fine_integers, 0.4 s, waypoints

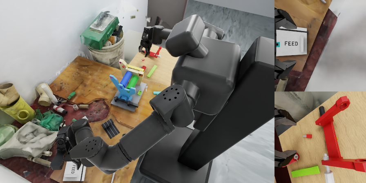R 429 -450 47, 13 26 -96, -90 44 0, 69. L 397 531 84, -17 48 -86, 89 44 7, 85. Camera -1 540 1028, 25 -52 -82, -90 -44 0
42934,-44953,4702,-15293,24386,2291,6944,39716,53092,8376,-13996,-23009,-4608,8467

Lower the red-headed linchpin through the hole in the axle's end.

42898,-46430,4372,-15011,24869,2017,6996,39729,53090,8394,-14006,-23009,-4598,8443
